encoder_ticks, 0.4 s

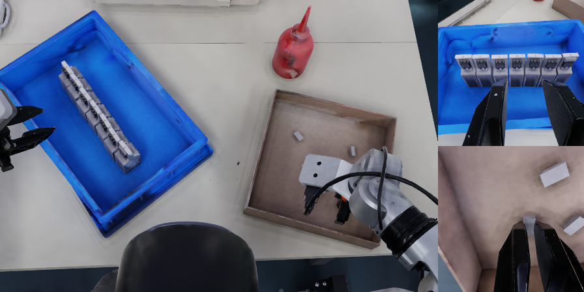R joints -37 -83 42 -23 4 53 68, 210 -262 15, -1 1 -100, 93 -36 -1, 8. L joints -13 64 18 -6 -34 37 -67, 296 201 140, 50 -71 -50, -82 -58 0, 30. Camera -1 0 861, 34 -6 -94, -1 -100 6
1629,1106,2524,1790,2089,2652,2818,8,1897,2779,2249,1977,1656,2469,1284,30

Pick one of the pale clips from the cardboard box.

1613,1080,2511,1774,2103,2658,2842,0,1905,2746,2273,1926,1593,2551,1318,30
